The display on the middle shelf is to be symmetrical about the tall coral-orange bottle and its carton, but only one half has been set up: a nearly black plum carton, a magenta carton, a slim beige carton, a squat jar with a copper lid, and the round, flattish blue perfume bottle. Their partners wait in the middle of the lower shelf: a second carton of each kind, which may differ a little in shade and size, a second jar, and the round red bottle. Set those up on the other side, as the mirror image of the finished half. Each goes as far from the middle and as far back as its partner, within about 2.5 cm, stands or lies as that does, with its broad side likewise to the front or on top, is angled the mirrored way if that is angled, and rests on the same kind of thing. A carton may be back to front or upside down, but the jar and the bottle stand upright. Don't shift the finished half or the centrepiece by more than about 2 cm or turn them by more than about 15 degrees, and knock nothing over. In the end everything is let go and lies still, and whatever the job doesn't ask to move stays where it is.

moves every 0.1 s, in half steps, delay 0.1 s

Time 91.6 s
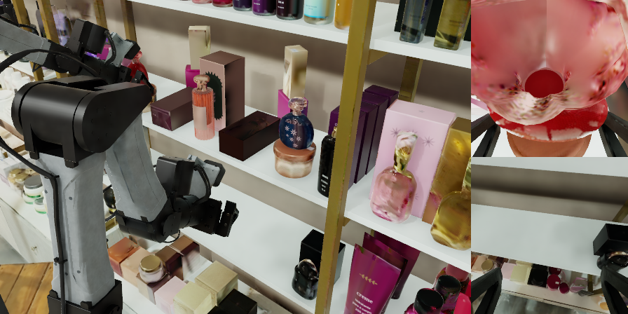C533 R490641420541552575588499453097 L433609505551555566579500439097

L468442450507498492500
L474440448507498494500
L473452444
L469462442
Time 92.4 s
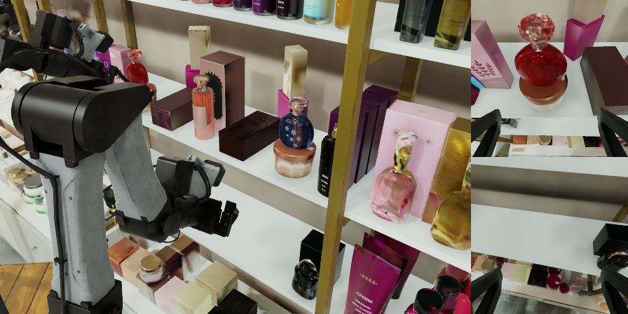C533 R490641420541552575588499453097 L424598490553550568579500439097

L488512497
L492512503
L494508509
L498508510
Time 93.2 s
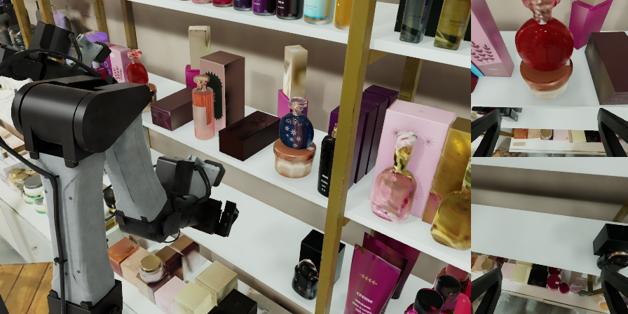C533 R490641420541552575588499453097 L423604490552552568580500439097

L498498504
L498494504
L498494504
L497496503
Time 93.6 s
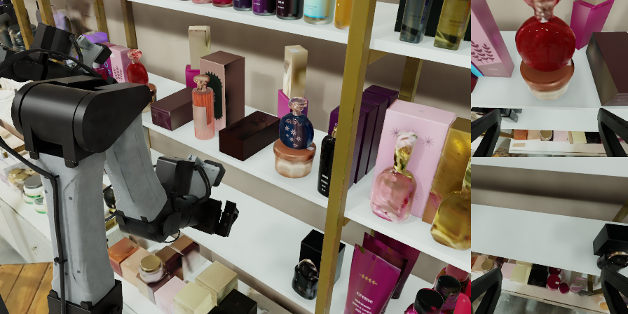C533 R490641420541552575588499453097 L423604490552551568580500439097

L497496503
L497496501
hold
hold
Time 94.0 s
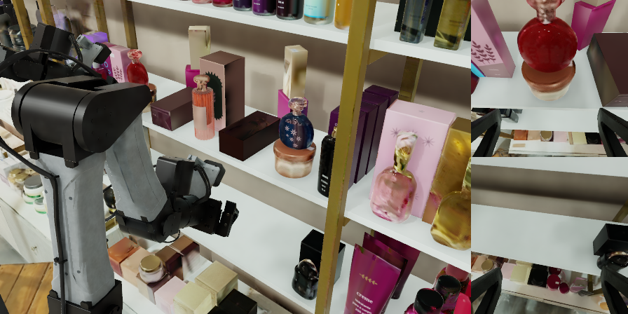C533 R490641420541552575588499453097 L423604491552551569580500440097

hold
hold
hold
hold
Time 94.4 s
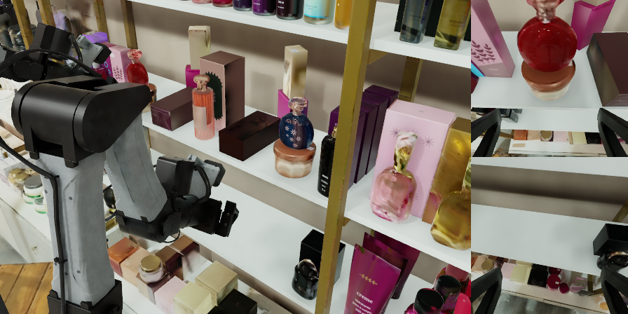C533 R490641420541552575588499453097 L423604491552551569580500440097

hold
hold
hold
hold
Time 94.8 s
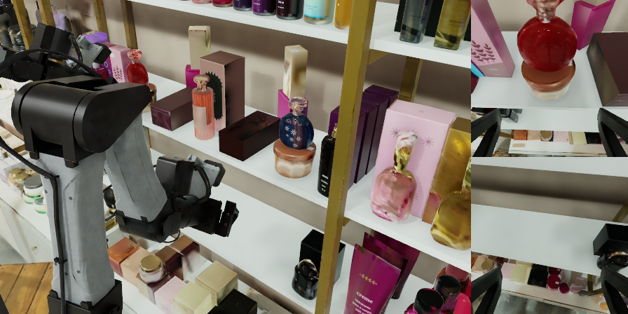C533 R490641420541552575588499453097 L423604491552551569580500440097

hold
hold
hold
hold
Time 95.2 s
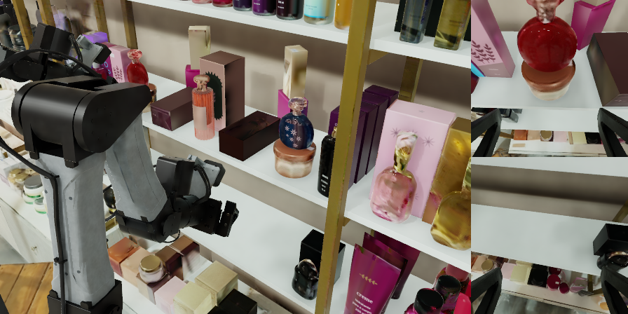C533 R490641420541552575588499453097 L423604491552551569580500440097

done
